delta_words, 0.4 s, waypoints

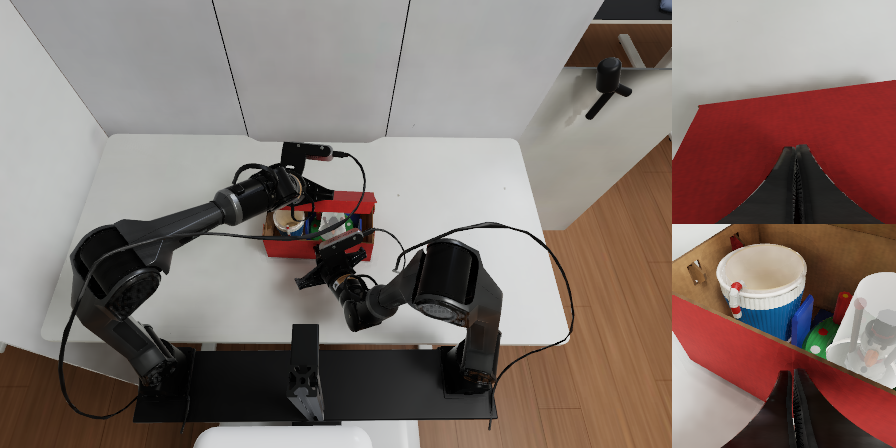R -29 846 389, -41 47 78, 89 0 46, 0. L -71 736 481, 9 85 52, 99 -1 -16, 0. Camera 933, 1 88 48, 100 -1 0

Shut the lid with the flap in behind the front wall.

R right 19 up 45 tipaway 0 L left 5 down 50 near 36 tipnear 8 tipleft 2
